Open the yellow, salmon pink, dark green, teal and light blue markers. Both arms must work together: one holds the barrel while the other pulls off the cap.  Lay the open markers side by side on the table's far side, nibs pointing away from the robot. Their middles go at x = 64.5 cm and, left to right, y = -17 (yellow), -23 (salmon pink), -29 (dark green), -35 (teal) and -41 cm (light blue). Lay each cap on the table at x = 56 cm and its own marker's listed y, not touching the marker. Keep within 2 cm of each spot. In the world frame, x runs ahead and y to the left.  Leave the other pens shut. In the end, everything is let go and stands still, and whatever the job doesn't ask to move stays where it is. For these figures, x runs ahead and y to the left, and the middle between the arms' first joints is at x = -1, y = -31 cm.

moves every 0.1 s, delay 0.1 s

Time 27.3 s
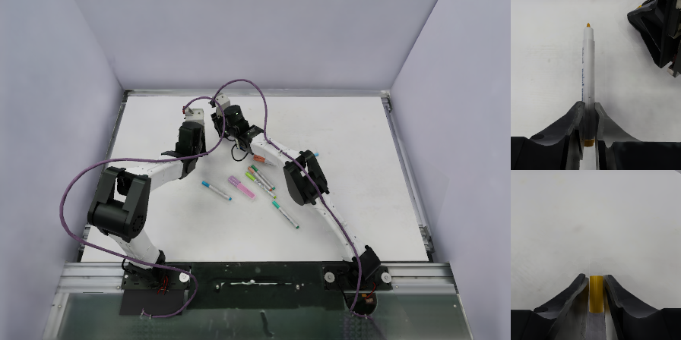C560 R463728434444540572579498562012 L450719404498556583600500502011

R502503499
R502503499
R502503499
R502502499
R501501500
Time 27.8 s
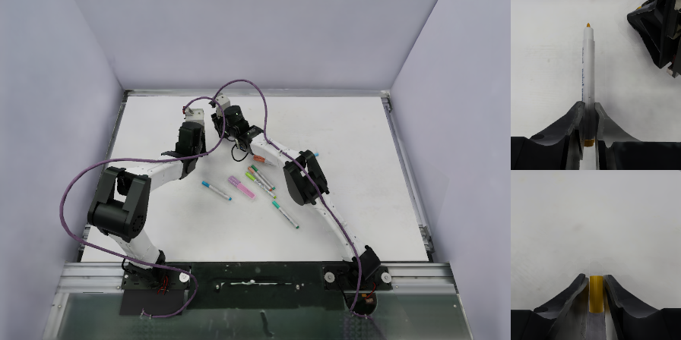C560 R463729434444541572579498562012 L450719404498555583600500502011

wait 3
R500501501
R499503502
R498508504
R497511506
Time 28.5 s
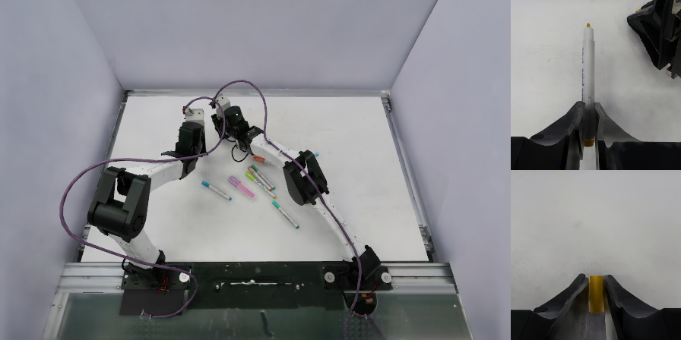C560 R463730434444542572579498562012 L450719404498556583600500502011

R497509506
R498506504
R499501503
R499504502
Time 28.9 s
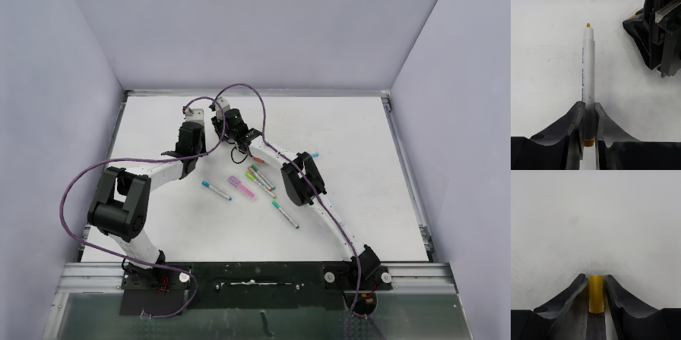C560 R463735435444542572579498562012 L450719404498556583600500502011

R500505503
R500506502
R500506502500500500529
R500506501500500500529
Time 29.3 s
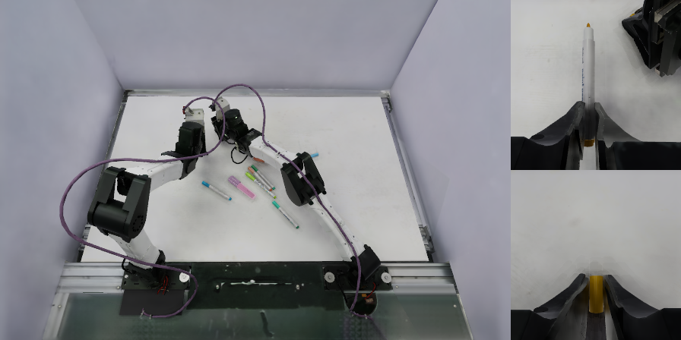C560 R462735435444541572579498562012 L450719404498556583600500502011

R501506501500500499526
R501504501
R501504501
R501504501
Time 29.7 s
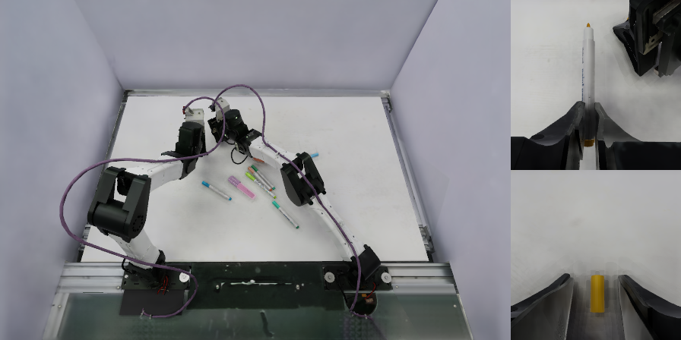C560 R462735435444541572578498562039 L450719404498556583600500502011

R501504501
R501502501
R501501501
R501487501501501501500
R500474502503501503500
R500459502505501504500
R500445503506501505500
R499435503507501506500
R503429499507501506500
